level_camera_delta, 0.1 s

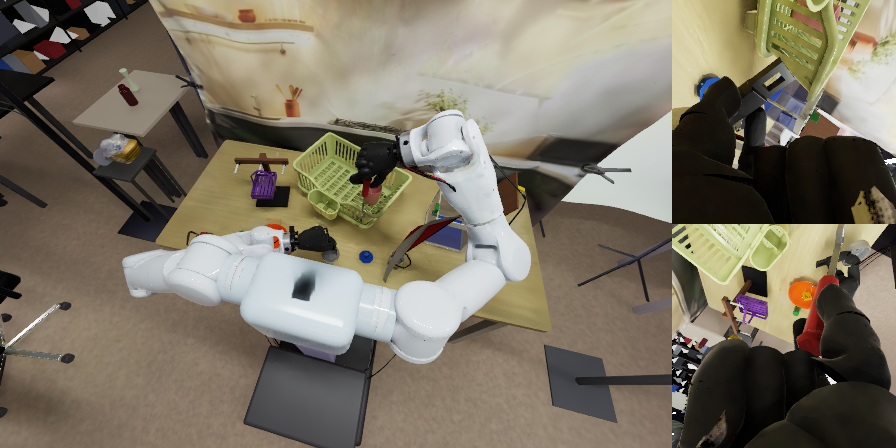R 82 572 471, -16 95 -26, 88 1 -48, 15, tips 19 -127 204, 12 -160 188, -4 -126 111, 10 -126 101, 20 -115 89. L -31 879 461, 40 88 27, 91 -42 2, 15, tips 16 142 194, 19 162 183, -1 135 104, 16 126 89, 28 121 85. Camera 1042, 0 86 52, 100 0 0

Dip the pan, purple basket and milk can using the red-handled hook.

R500500500500500500485t500499500i500500500 L505488501509516503485t500500500
